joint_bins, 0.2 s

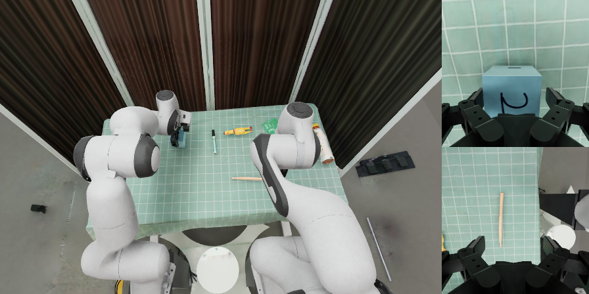R joints -1 -40 1 -155 1 114 45, 326 -251 293, -2 1 -100, -100 1 2, 85. L joints -4 30 -3 -115 3 144 39, 598 178 49, -1 0 -100, -100 5 1, 85. Camera -89 -41 1178, 49 0 -87, -2 -100 -1

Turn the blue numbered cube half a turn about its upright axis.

128 128 128 128 128 128 128 255 128 127 128 127 128 128 128 255
